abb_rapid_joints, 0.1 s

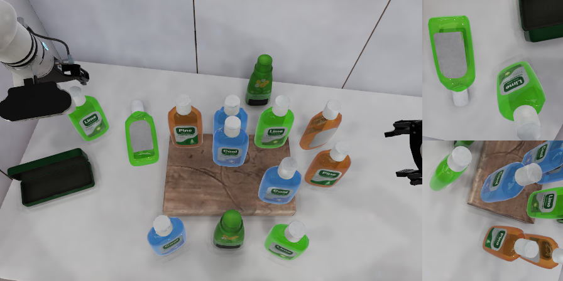R joints 37 71 -85 -121 -108 -106 124, 351 -227 285, 40 16 -90, 85 30 43, 57. L joints -59 -62 142 59 96 57 -38, 525 360 212, 41 8 -91, -19 98 0, 56. Camera 102 55 764, 48 2 -88, 4 -100 0
T_ROB_R: MoveAbsJ [36.8,70.9,-84.8,-121.4,-107.6,-106.3,124.3], vmax, fine, tool0;
T_ROB_R: g_MoveTo 56.8;
T_ROB_L: MoveAbsJ [-59.0,-61.5,141.5,59.3,95.8,56.8,-37.7], vmax, fine, tool0;
T_ROB_L: g_MoveTo 55.6;

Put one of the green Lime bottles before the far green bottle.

T_ROB_R: g_MoveTo 55.5;
T_ROB_L: MoveAbsJ [-58.8,-62.6,141.8,58.4,96.3,55.9,-37.7], vmax, fine, tool0;
T_ROB_L: g_MoveTo 45.8;
